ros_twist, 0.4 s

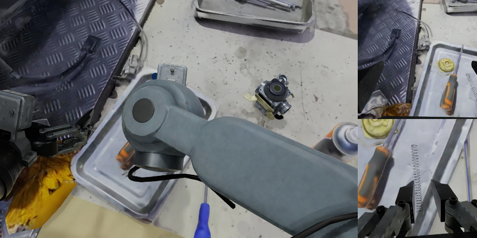R 443 36 75, 24 2 -97, 2 -100 -1, 22. L 431 210 235, 83 -11 -55, -13 -99 1, 101. Camera 224 -4 703, 40 5 -92, 13 -99 1

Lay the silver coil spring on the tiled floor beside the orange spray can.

right_twist: {linear: {x: -0.013, y: 0.014, z: -0.024}, angular: {x: 0.01, y: 0.01, z: 0.04}}
right_gripper: {position: 0.023}
left_twist: {linear: {x: 0.000, y: 0.000, z: 0.000}, angular: {x: 0.00, y: 0.00, z: 0.00}}
left_gripper: {position: 0.101}
